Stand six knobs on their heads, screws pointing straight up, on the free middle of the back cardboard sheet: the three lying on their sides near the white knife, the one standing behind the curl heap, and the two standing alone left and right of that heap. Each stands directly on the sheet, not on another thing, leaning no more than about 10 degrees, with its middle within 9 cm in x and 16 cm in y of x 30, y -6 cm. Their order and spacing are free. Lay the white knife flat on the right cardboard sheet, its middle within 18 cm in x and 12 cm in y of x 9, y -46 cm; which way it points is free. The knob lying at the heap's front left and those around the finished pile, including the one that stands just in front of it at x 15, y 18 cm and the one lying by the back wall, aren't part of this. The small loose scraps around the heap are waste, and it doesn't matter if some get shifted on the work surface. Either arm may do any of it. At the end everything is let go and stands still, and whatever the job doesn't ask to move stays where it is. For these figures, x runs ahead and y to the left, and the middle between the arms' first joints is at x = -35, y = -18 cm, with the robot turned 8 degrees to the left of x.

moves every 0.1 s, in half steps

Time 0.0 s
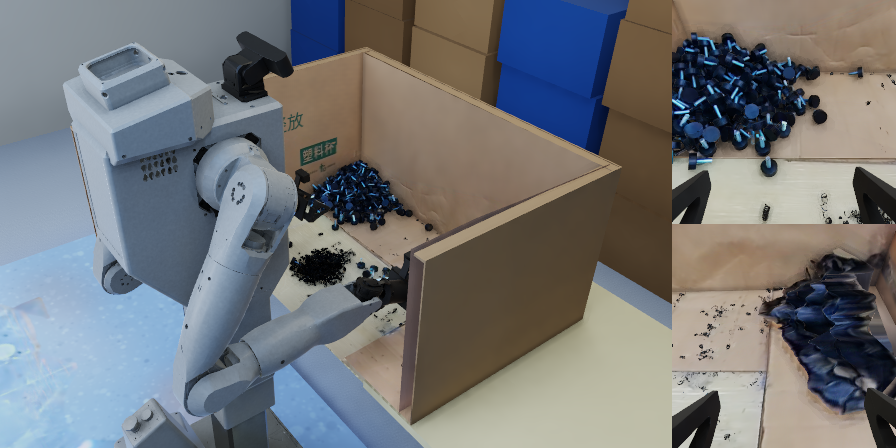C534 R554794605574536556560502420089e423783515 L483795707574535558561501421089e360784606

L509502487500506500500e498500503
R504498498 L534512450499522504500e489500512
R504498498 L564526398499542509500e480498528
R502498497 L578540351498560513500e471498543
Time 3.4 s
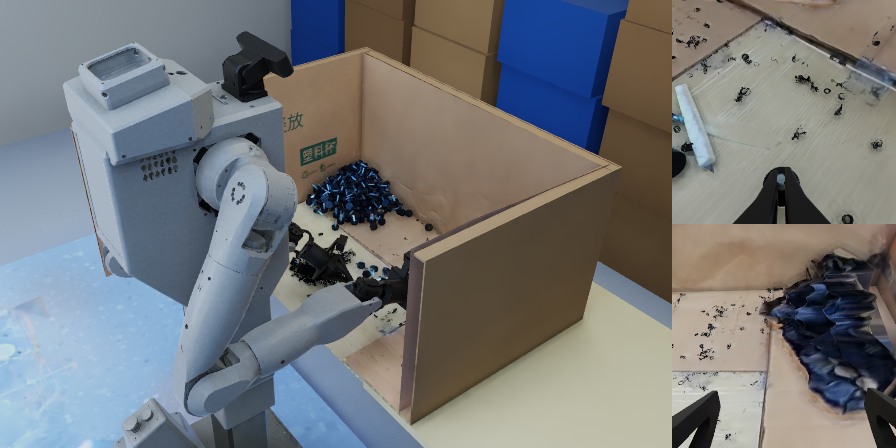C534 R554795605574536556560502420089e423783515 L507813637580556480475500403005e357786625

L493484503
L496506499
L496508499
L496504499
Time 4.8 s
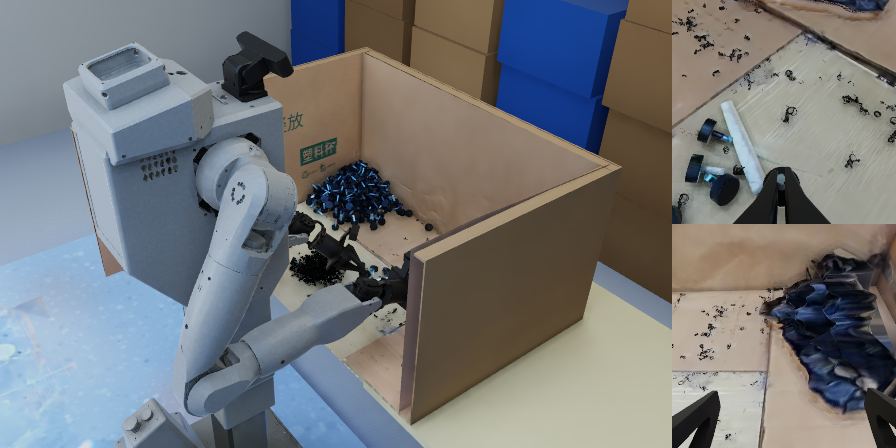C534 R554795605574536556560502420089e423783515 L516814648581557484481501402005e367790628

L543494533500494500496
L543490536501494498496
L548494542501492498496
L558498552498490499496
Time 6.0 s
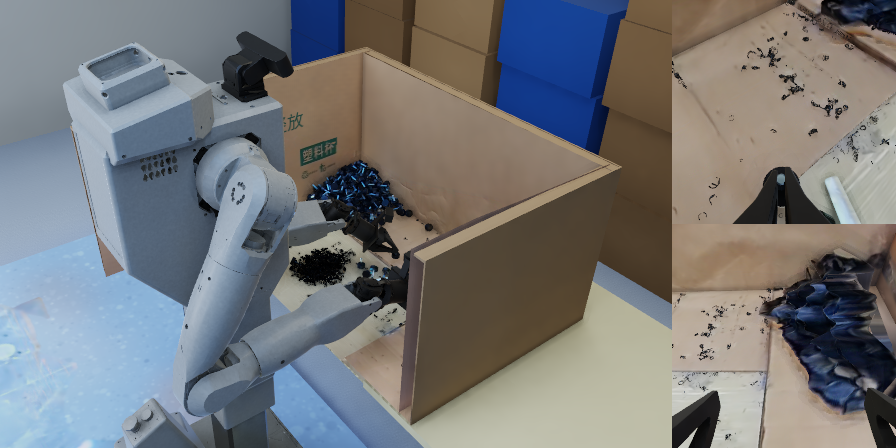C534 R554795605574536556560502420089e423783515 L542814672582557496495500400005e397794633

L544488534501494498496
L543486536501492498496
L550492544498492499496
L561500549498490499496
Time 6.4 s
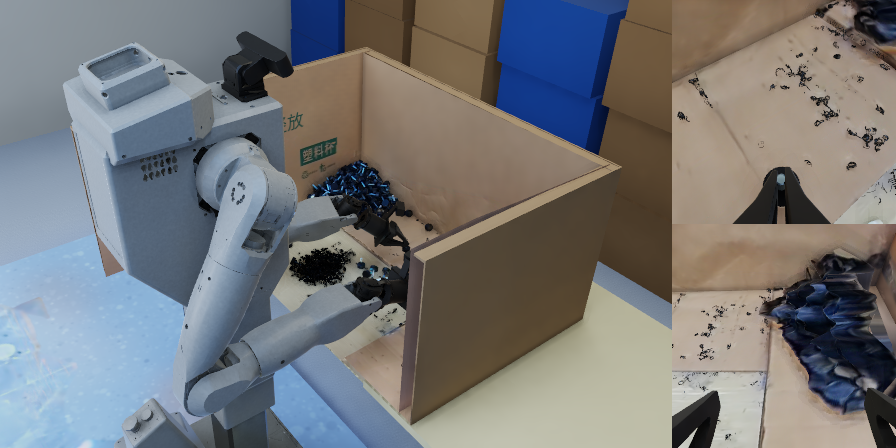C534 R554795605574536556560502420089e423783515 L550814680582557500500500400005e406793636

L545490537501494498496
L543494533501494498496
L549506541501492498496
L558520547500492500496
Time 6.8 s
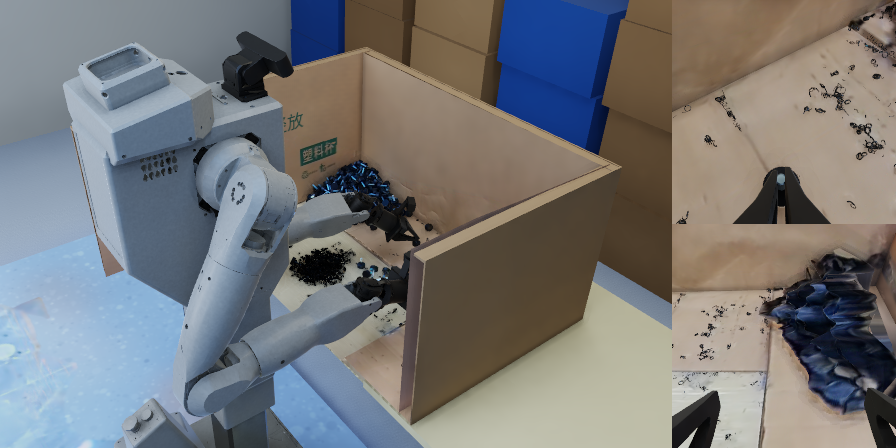C534 R554795605574536556560502420089e423783515 L559815688582557504504501400005e416791639

L540504529e536490526
L526516522500496497496e519494521
L519542518501494498496
L508556513
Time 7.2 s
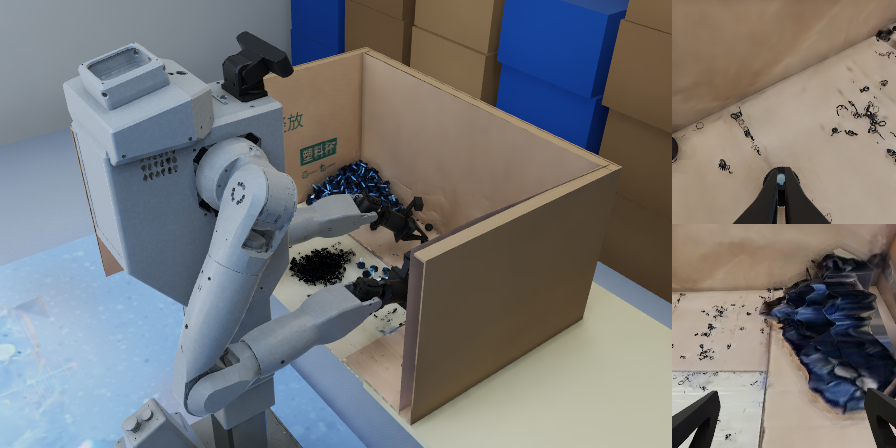C534 R554795605574536556560502420089e423783515 L564818693583555507507501400005e421790642

L503542500
L505514496
L506506499e497498515
L506504499498500499526e495500516
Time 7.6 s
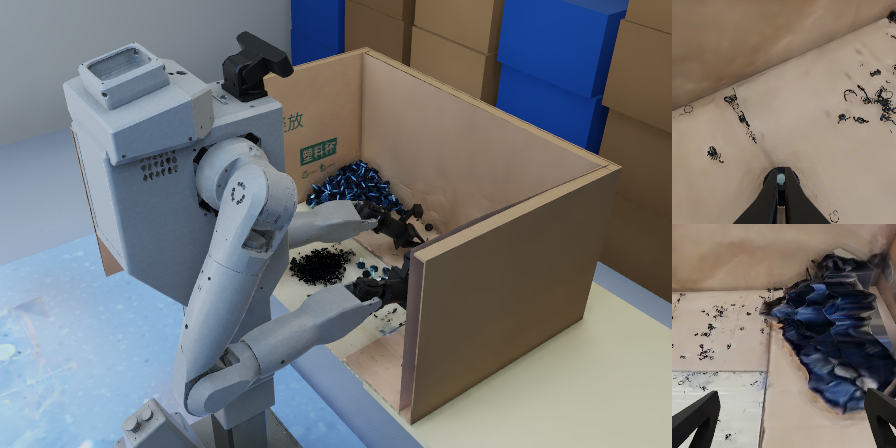C534 R554795605574536556560502420089e423783515 L565824692583556507508500400007e421790642

L502502501500502500526
L500502507502500501520
L501500506
L502498504
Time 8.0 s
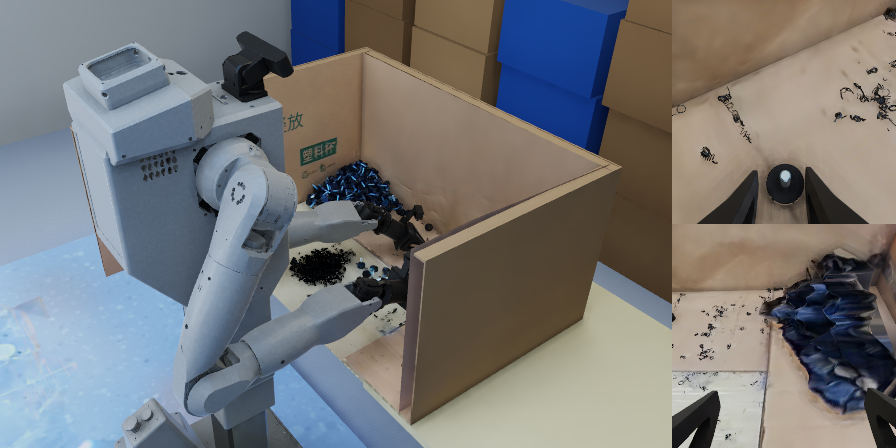C534 R554795605574536556560502420089e423783515 L565825692582556506508500400029e421790644

hold
hold
L493476500
L484454498
L478428499
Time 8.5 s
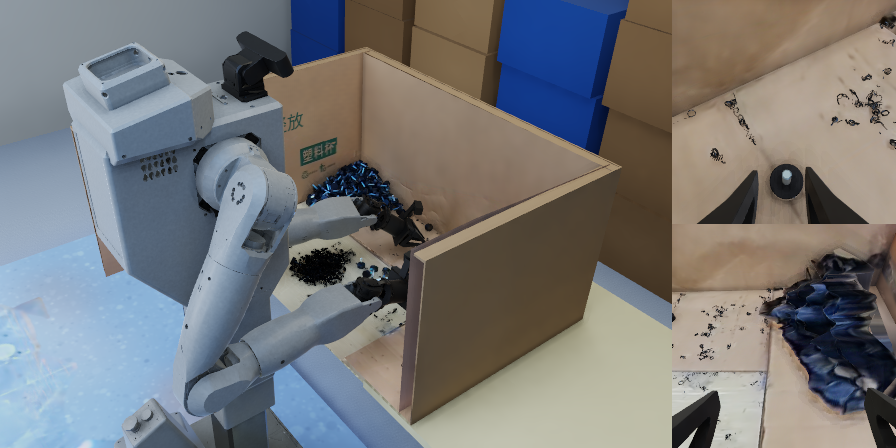C534 R554795605574536556560502420089e423783515 L564821692582557507508500400029e420790644

L473422500
L481454499
L490486497
L495506496
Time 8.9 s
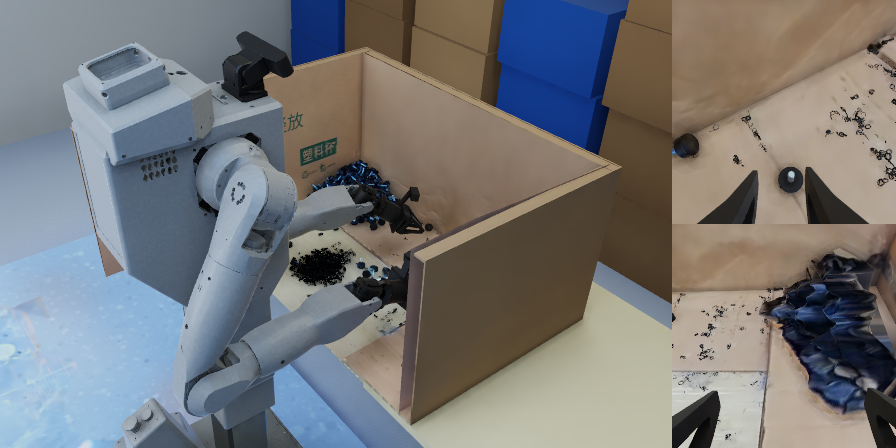C534 R554795605574536556560502420089e423783515 L561809693583555507508501400029e417790645

L497508498
L498506496
L498504496
hold
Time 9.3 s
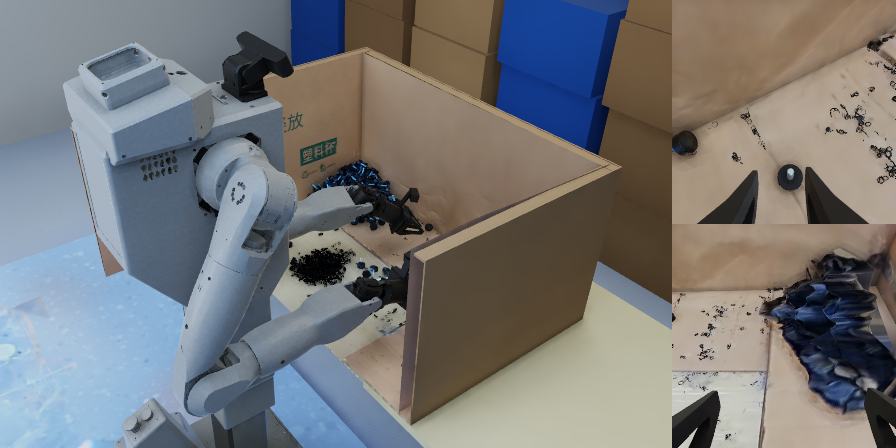C534 R554795605574536556560502420089e423783515 L560810693583556507508501400029e417791644

hold
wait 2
R497500508e503500500
R492500529503498502500e513504499
R482502559504494505500e528510498
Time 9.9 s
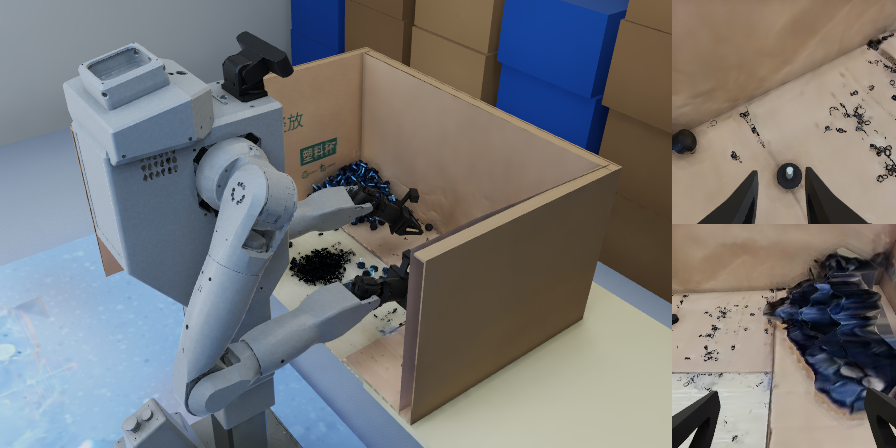C534 R552795609574537557560504420089e424784515 L560810693583556507508501400029e417791644

R475504586504490508500e548516498
R468506603503488510500e562518496
R456512612500484510500e572518496
R443518612497482510500e579518493
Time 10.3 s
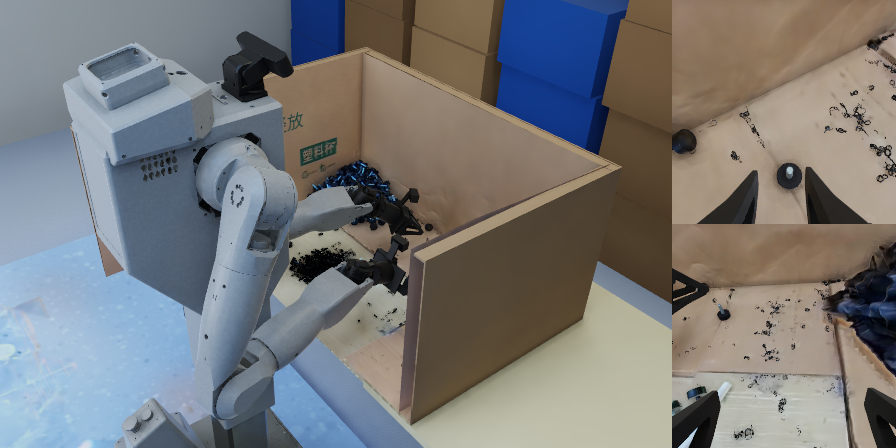C534 R543797630565541564566511426089e435787515 L560810693583556507508501400029e417791644

R432526604493482510500e585514492
R426536592489480509500e587512492
R423544575483480507500e587508492
R427550556479482505500e586504491
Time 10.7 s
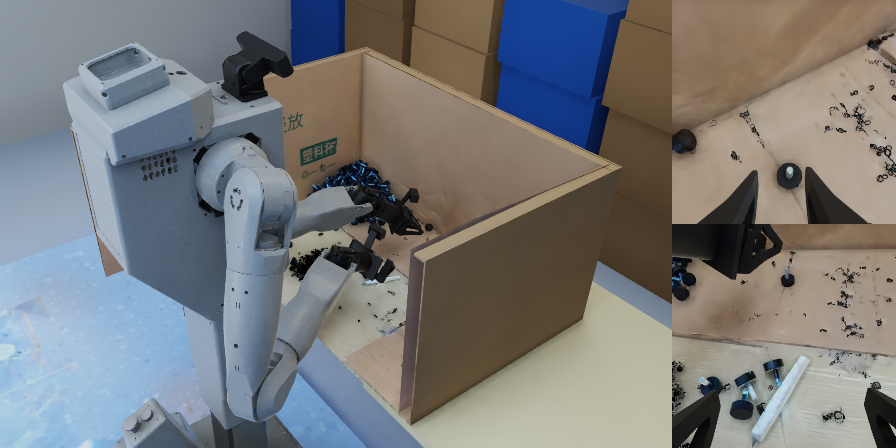C534 R527804647554550568574511433089e448789514 L560810693583556507508501400029e417791644

R432550540478484504500e580502491
R442550522479486502500e570498492
R456546510481488499500e559496491
R470536501484490498500e545496493
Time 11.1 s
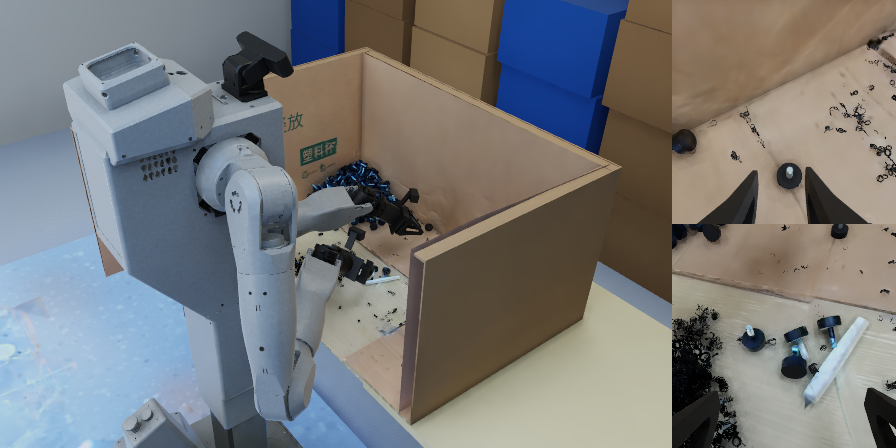C534 R511815653545561565581504441089e461789512 L560810693583556507508501400029e417791644

R485524497490494497500e531498495
R500508497e514498498
R504502498
hold
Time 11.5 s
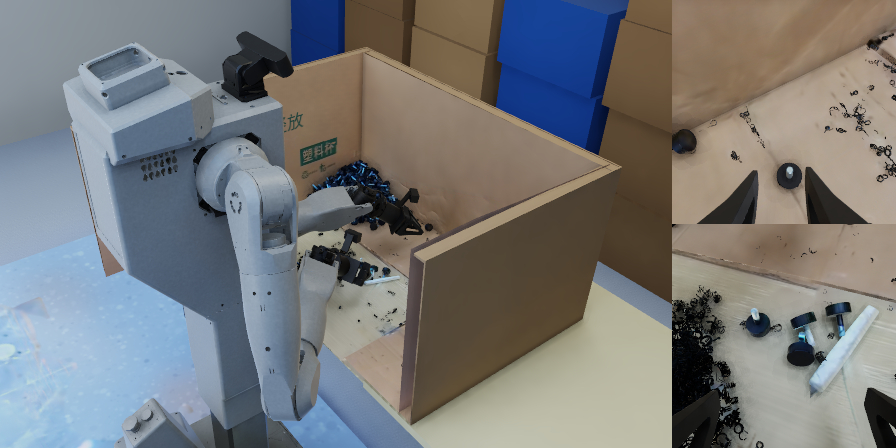C534 R510817653544563564582501442089e465789512 L560810693583556507508501400029e417791644

hold
hold
R519516511500500500460
R534530525500500500460
R544538534500502500466
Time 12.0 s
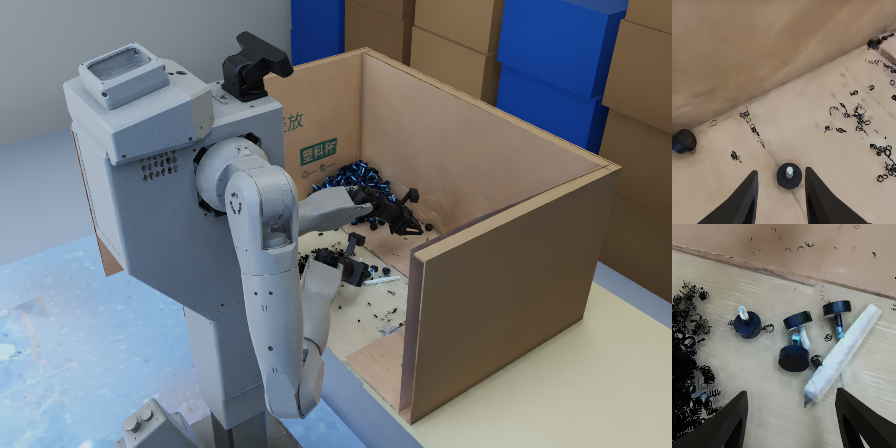C534 R513821654544564563582500443054e466789513 L560810693583556507508501400029e417791644

R543536536500502500487
R524524535
R513516527
R505510516e516500512
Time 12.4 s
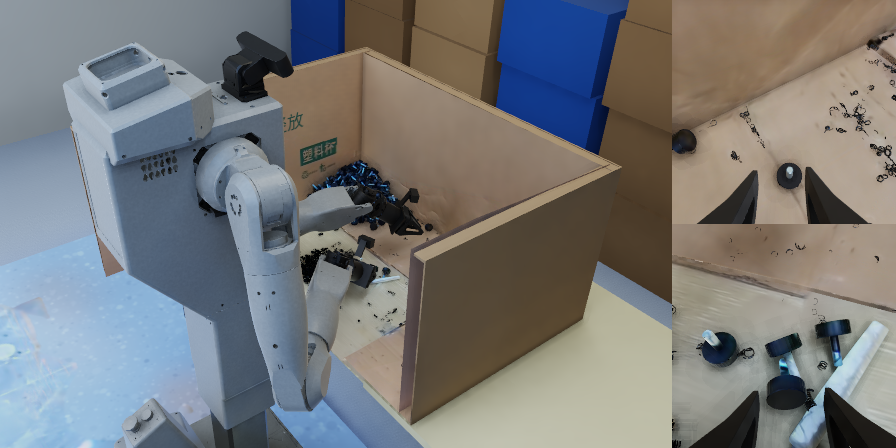C534 R520827659545564563581500442040e470790519 L560810693583556507508501400029e417791644

R501506513e515500506
R503502507500500500473
R506498502501500498473
R503500500500500500486
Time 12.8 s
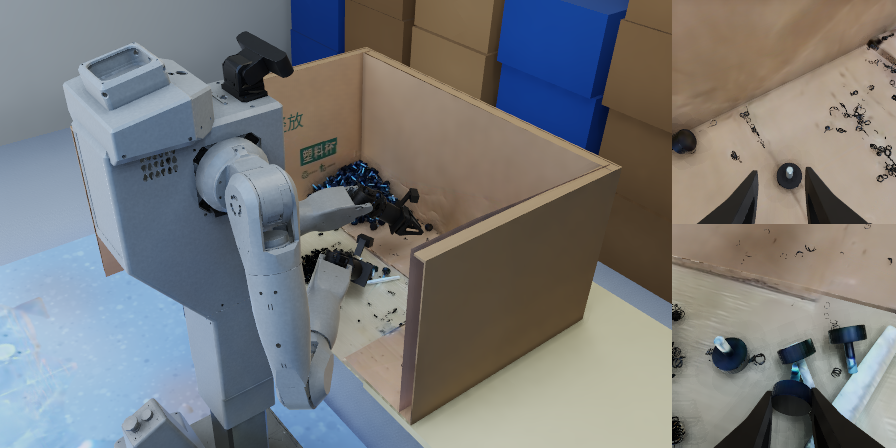C534 R519827661544564563582501442024e472790520 L560810693583556507508501400029e417791644

R503500500500500500491
R500500500500500500491
R500500500500500500491
R498486499
R498470496
R496444492
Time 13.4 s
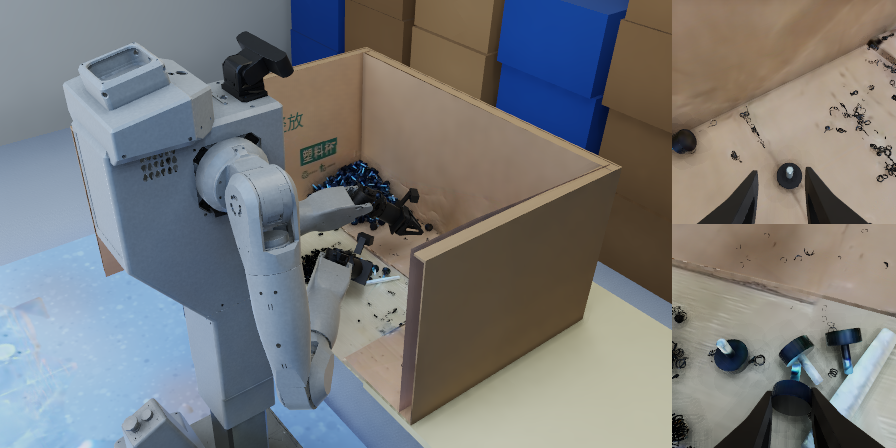C534 R519824661544564563582500442024e472790520 L560810693583556507508501400029e417791644

R493426490
R490452493
R490486497
R492506497e505498494
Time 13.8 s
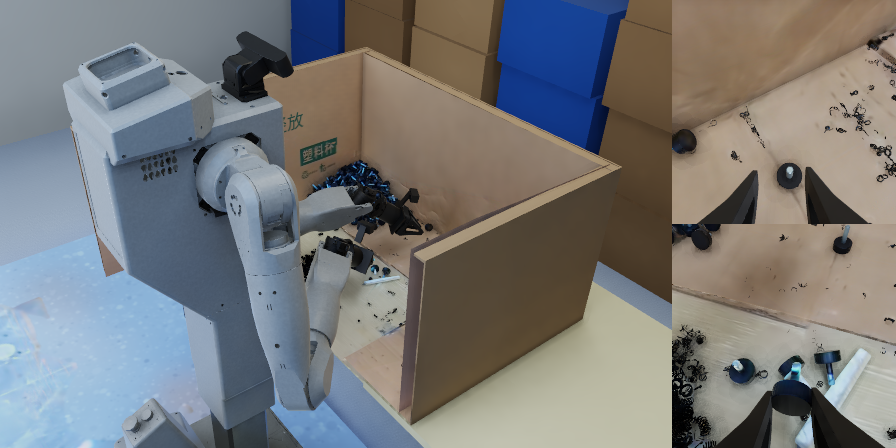C534 R519815660545563564582501442024e472790520 L560810693583556507508501400029e417791644

R495506496e506498495
hold
R503498500
hold
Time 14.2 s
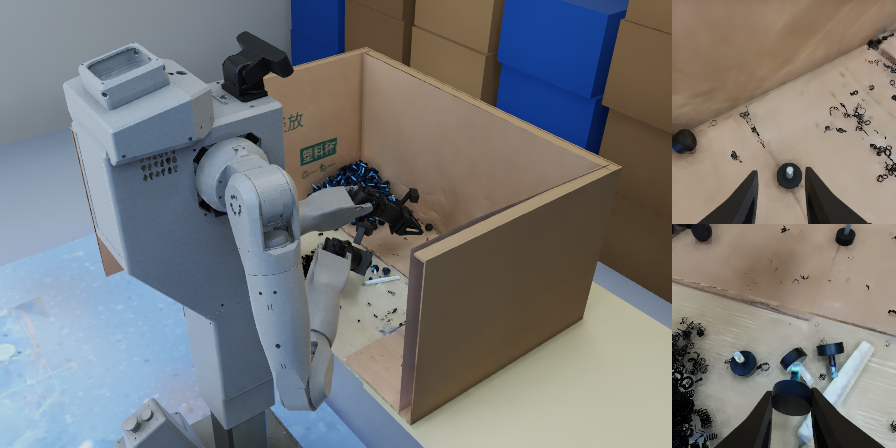C534 R518816659544564563582501442024e472790518 L560810693583556507508501400029e416791645

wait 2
R508476506511496495490 L496484502492508497491
R517454510520492492490 L492466504486518495491
R526442509528490488490 L488454513485522494494
R530436509532490486490 L488444526487520493500
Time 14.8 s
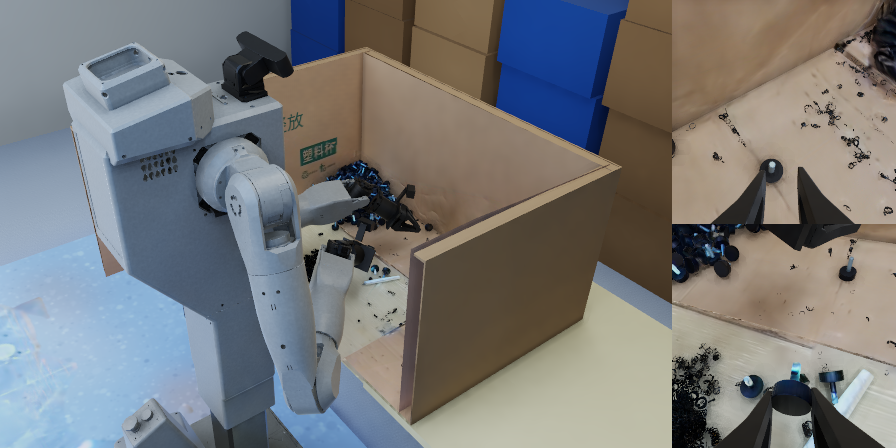C534 R520808662543551574585506447024e477788515 L558806691584554490495490401020e415790651

R526440509534488487490 L492444521487520493500
R524442508534488487490 L493450513486522492500
R529444508533488485490 L492450511486522492500
R529444511533488485490 L492452514486522492500
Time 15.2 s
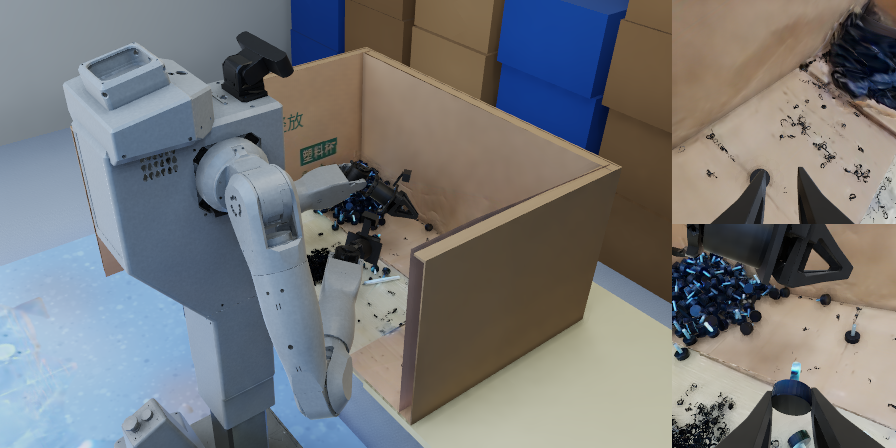C534 R524796664538527588590511458024e483785509 L556796692583547470478479405020e415787661

R531446512534488487490 L491454516485520494500
R535452513534490487490 L492454519485520494500
R537454517534490487490 L492452514485522494500
R538456520532488486490 L492452514487522493500
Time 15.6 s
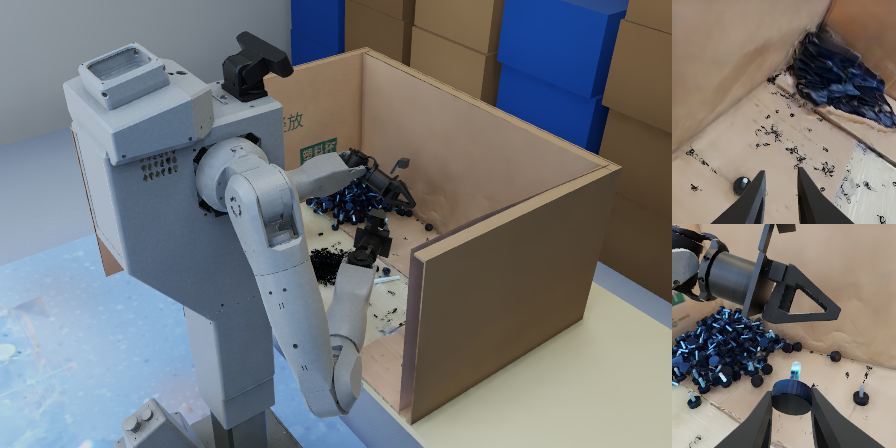C534 R529786667532501595594512468024e488784510 L553787694578539452462469413020e416784670

R542458521534488487490 L494450515487520493500
R546458521534490487490 L492452514486520492500
R548464525534490487490 L493452510485522494500
R545464530535488489490 L493454510485522494500
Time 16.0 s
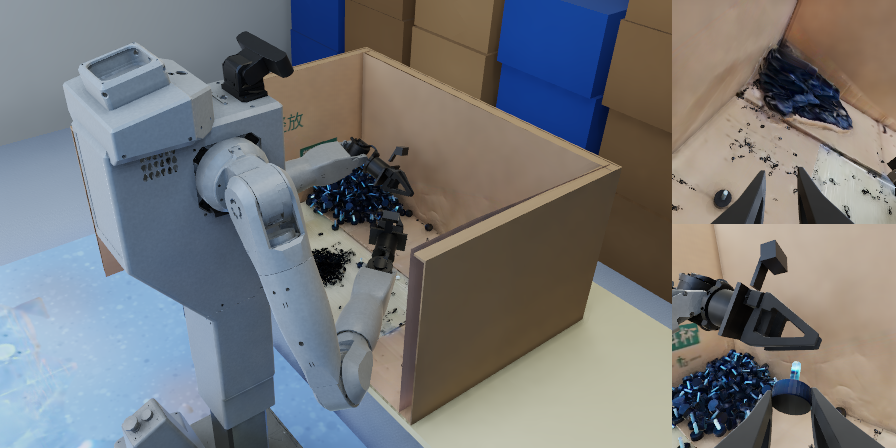C534 R538779670522476595598509480024e493784516 L551778695571529436448461424020e419780678

R547464531535490489490 L495452511485522494500
R550466529535490489490 L496450509485522494500
R548468530533490489490 L498456503487520493500
R543472526527492493490 L499460502489516495500
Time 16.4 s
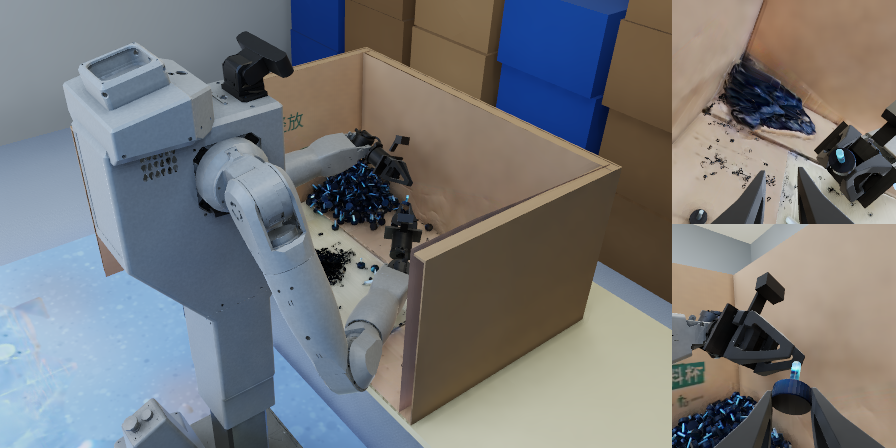C534 R545775675512456589599506489024e497785526 L549771695562520424436456436020e422776684

R534474522524494495490 L500468500491512496500
R519484514512498497490 L503482500495506496500
R515490513510498497490 L502488497495506496500e499486522
R515488511512496497490e487508542 L501488491494508498500e498486523
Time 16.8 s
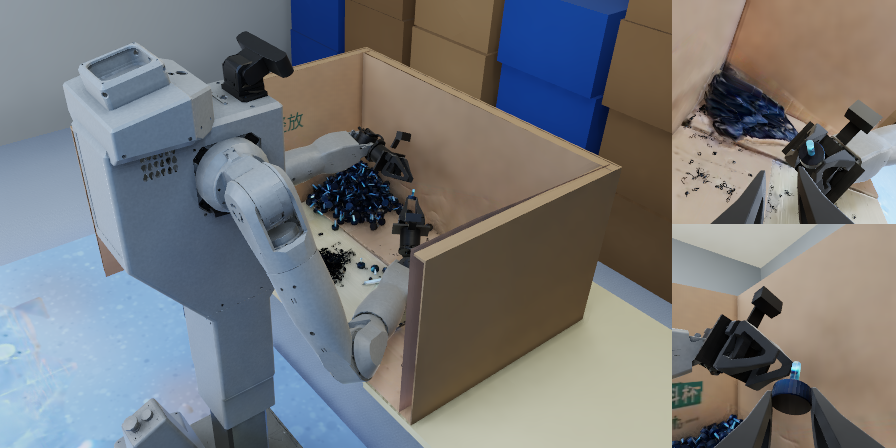C534 R549771677508446584600503493024e500785534 L549766694557513419431455444020e424773686

R516492512512496497490e480512548 L502490497496506499500
R513488512513498499490 L503486502497504498500
R502494514511496498490 L502486497497506498500
R509492511510498497490 L504486495497506498500e503488517
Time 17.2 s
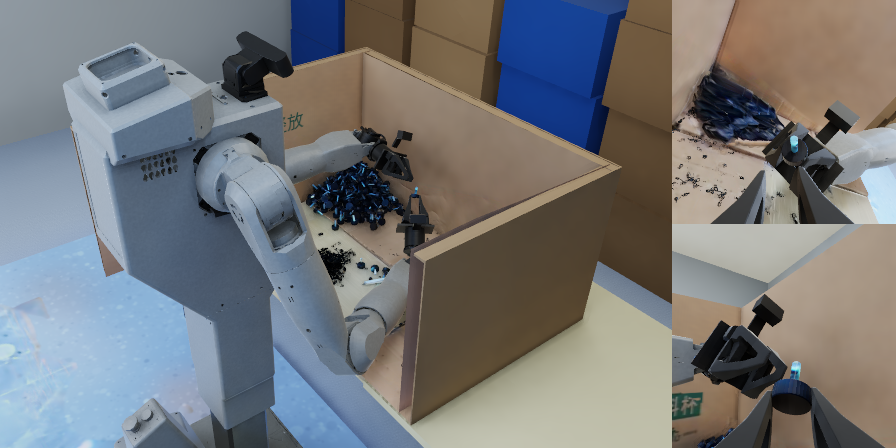C534 R552770679504439579600501496024e498786541 L549765693553511416428453448020e425772688

R515488511510498497490e481506543 L505488494497506498500e500486520
R510488507506498499490e478508534 L503492500
R503494507 L501494508
R484506508 L501496506
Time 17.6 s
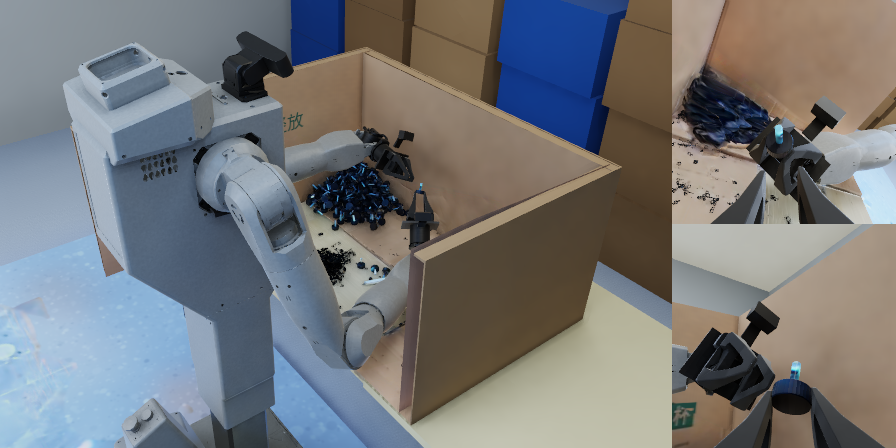C534 R555768680503436577600500497024e496787547 L549764691550509414426453452020e425770690

R494504501 L503498502
hold
L502496501
L502498501
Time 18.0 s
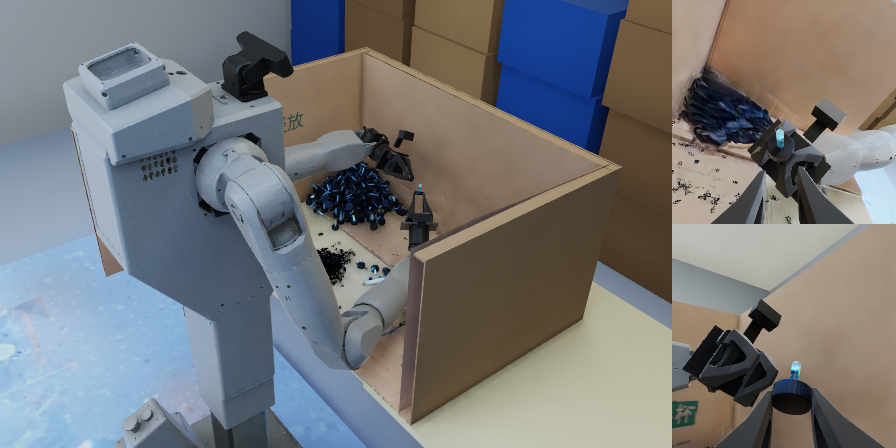C534 R554769680503436577600501497024e496787547 L549764691550509414426453452020e425770691

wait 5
L510504483
L518506468499500502500
L521506461
L515506469
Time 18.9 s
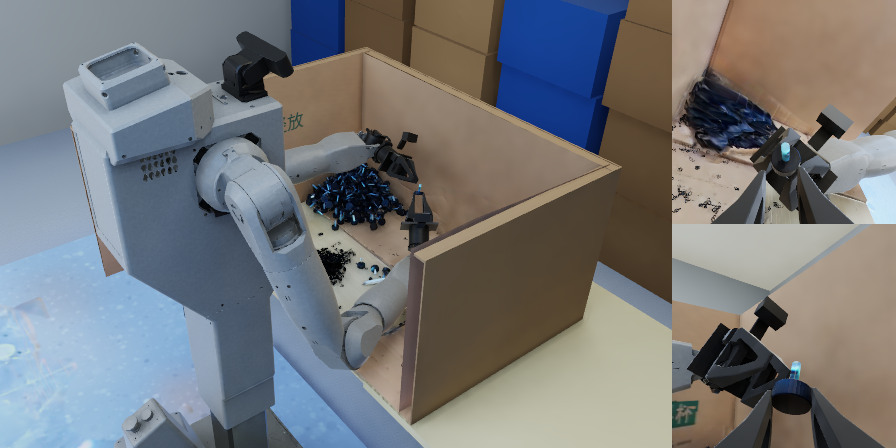C534 R554769680503436577600501497024e496787547 L552764688551509415427453451020e427771689

L510502475499500502500
L510504480e498498503
L508502481e496498505
L503504485
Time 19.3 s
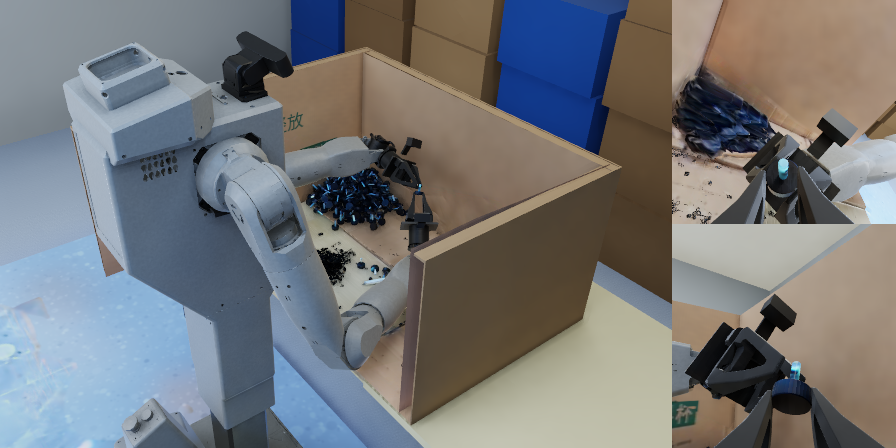C534 R554769680503436577600501497024e496787547 L554765683551509414427451452020e427771688

L505500489
L504498491
L505500489
L508500486
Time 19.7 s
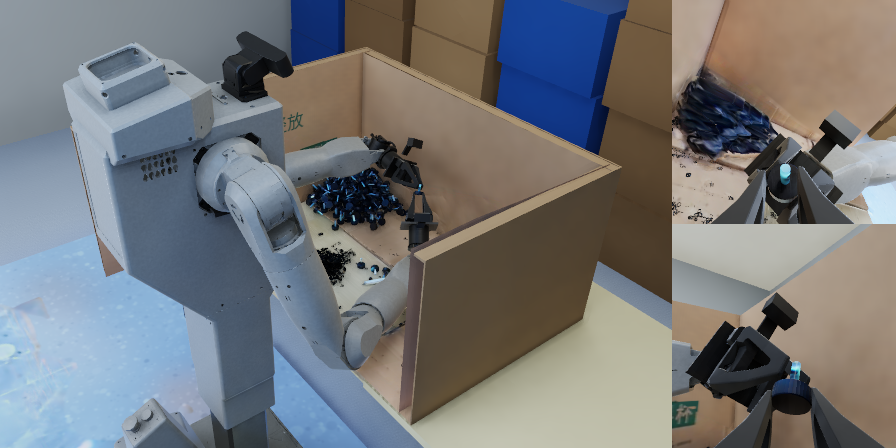C534 R554769680503436577600501497024e496787547 L555765682551509415428452451020e428771688

L507500487
L503500492497500500480
L501500496499500502480
L500502497500500500493e497496508
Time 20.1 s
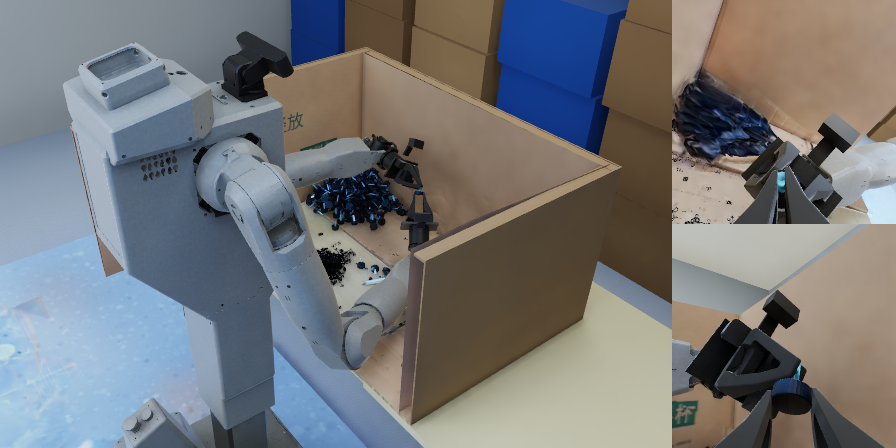C534 R555769680503436577600501497024e496787547 L556765681551509415427451451004e428771687

Le497496508
hold
hold
hold
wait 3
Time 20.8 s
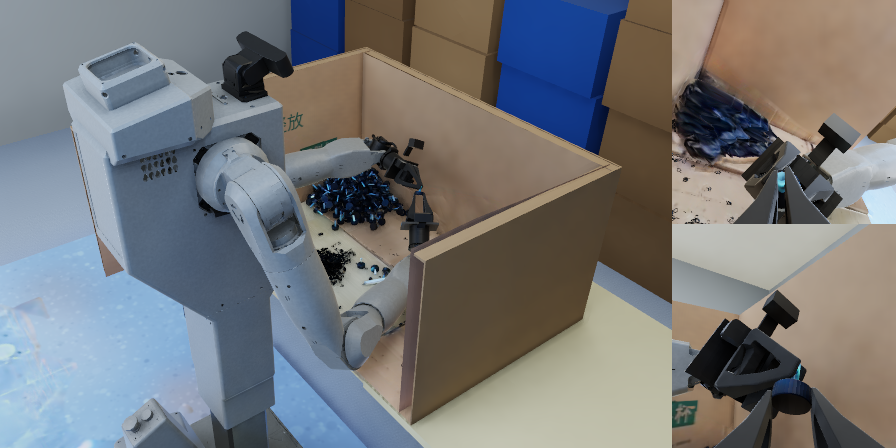C534 R555769680503436577600501497024e496787547 L556765681551509415427451451004e428771688

R499500502500500500518
R499500502500500500518
R499500502500500500513
hold
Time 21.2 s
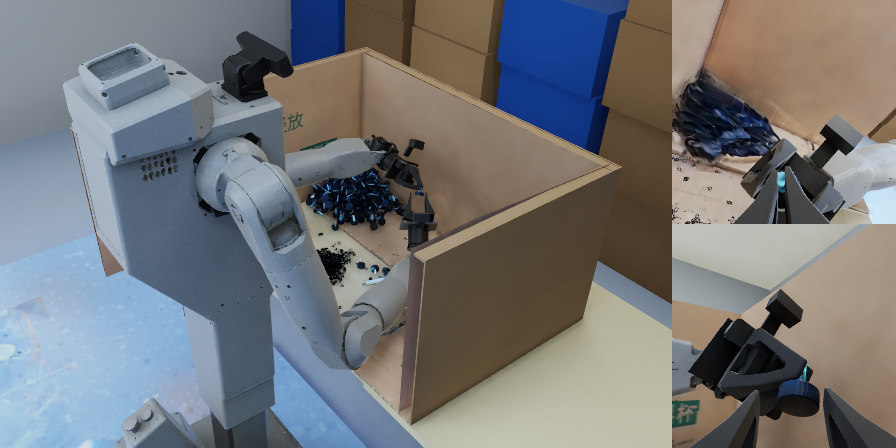C534 R554769680503436577600501497039e495787546 L556765681552509415428451451004e428771688

R504500498
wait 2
R502514474499504502500 L506512509504494501496
R501530451496508502500 L514524518509488501496
R502524447486518505500 L527542507515478503496
R507512453477526508500e439518438 L534554490519470504496
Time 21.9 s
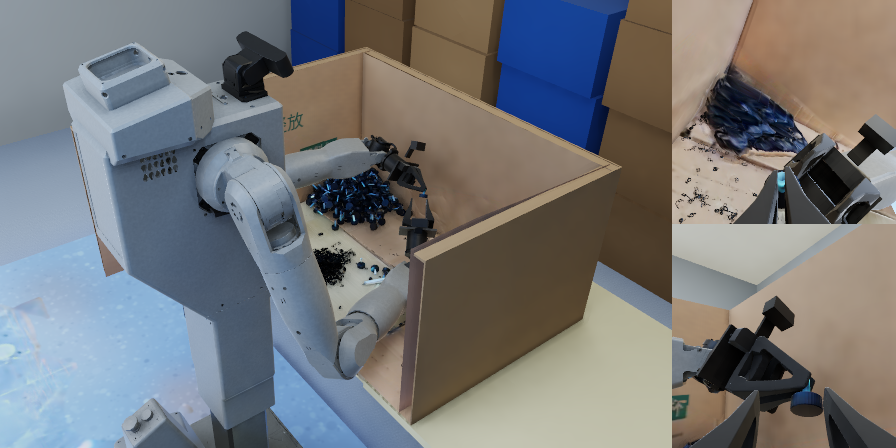C534 R555771674511441580599502488039e491788540 L560770685562517423435456438004e427772686

R505484462477528508500e434516447 L533562472519470504496
R504470471480530510500 L535562459518472503496
R488470486477526511500 L534562463518470503496
R499466484479526509500 L531562468518470503496
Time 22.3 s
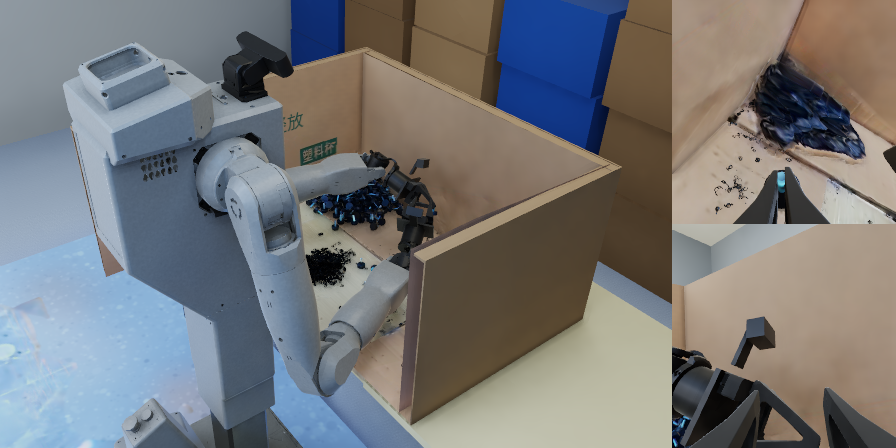C534 R557765668532456584594504466039e481791531 L568783681576530443453465419004e424779676

R508466479479528509500 L524564473518470503496
R506466482479528509500 L521566478519470501496
R502462484480528510500 L515570479519470501496
R502464487480528510500 L511572481518470503496
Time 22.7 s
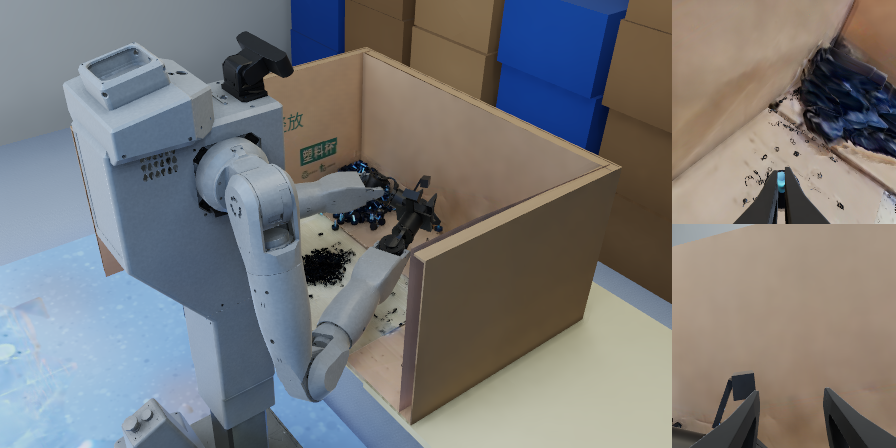C534 R560758665552472580584503446039e476791529 L572796680587538467474479406004e421784665

R504462488479530509500 L507572483518470503496
R505462486479530509500 L505572484518470503496
R500476493489516505500 L502572484518470503496
R497488500 L501574486518470503496
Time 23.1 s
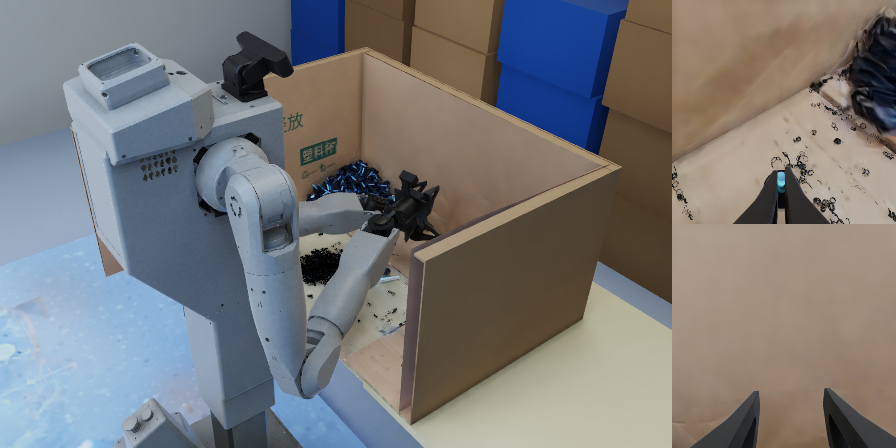C534 R561751663566482573574501433039e472792533 L573809680590542494497494400004e419788653

R500504503 L501572486515474503496
R502506501 L499574487512480504496
R500506500 L501556488503490502496
R500506500 L500540493
